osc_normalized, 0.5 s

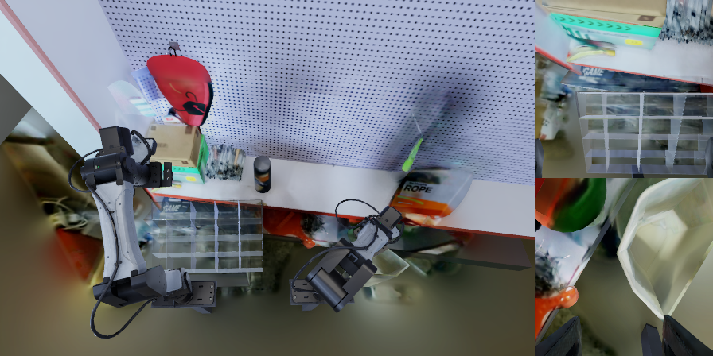R 152 -414 372, 17 -26 -95, -91 -41 -5, 51. L 272 280 651, 49 2 -87, 2 -100 -1, 98. Camera -155 -42 1314, 53 -1 -85, -2 -100 0

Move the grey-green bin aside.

[-0.234, -0.078, -0.305, 0.019, 0.013, -0.365, -0.02, 0.000, 0.000, 0.000, 0.000, 0.000, 0.000, -1.00]
